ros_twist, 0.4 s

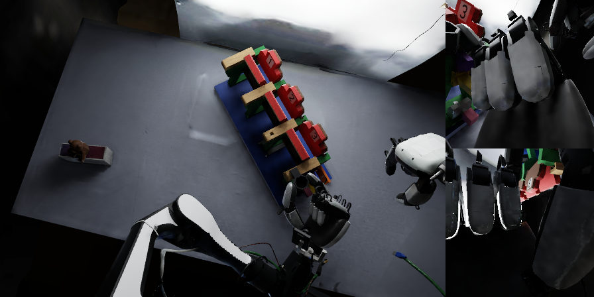R 384 -283 201, -42 46 -78, -89 -39 25, 45, tips 43 108 72, 47 37 78, 26 78 11, 41 75 -2, 54 74 -18. L 341 -89 171, 75 65 -13, 66 -75 3, 29, tips 39 -98 75, 40 -43 78, 23 -72 15, 36 -75 1, 52 -72 -12. Camera 174 47 985, 24 6 -97, 25 -97 0

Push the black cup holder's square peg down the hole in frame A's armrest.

right_twist: {linear: {x: 0.000, y: 0.000, z: 0.000}, angular: {x: 0.00, y: 0.00, z: 0.00}}
right_gripper: {position: 0.050}
right_thumb: {thumb_x: 0.000, thumb_y: 0.000, thumb_z: 0.000}
right_index: {index_x: 0.000, index_y: 0.000, index_z: 0.000}
right_middle: {middle_x: 0.000, middle_y: 0.000, middle_z: 0.000}
right_ring: {ring_x: 0.000, ring_y: 0.000, ring_z: 0.000}
right_little: {little_x: 0.000, little_y: 0.000, little_z: 0.000}
left_twist: {linear: {x: -0.001, y: -0.001, z: 0.001}, angular: {x: 0.00, y: 0.00, z: 0.00}}
left_gripper: {position: 0.001}
left_thumb: {thumb_x: 0.000, thumb_y: 0.000, thumb_z: 0.000}
left_index: {index_x: 0.000, index_y: 0.000, index_z: 0.000}
left_middle: {middle_x: 0.000, middle_y: 0.000, middle_z: 0.000}
left_ring: {ring_x: 0.000, ring_y: 0.000, ring_z: 0.000}
left_little: {little_x: 0.000, little_y: 0.000, little_z: 0.000}
